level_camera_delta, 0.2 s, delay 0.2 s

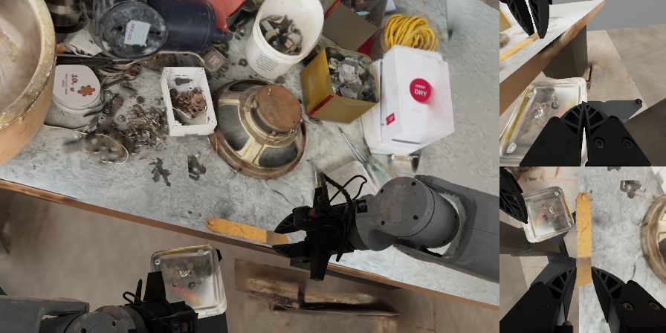R 365 659 169, -31 95 4, 12 0 99, 23. L 224 723 42, 74 64 19, 18 8 -98, 2. Camera 692, 38 84 38, 91 -41 0

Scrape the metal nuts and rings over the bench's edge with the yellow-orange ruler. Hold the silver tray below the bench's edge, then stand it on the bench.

R523499505500501500477 L497481497499491500498
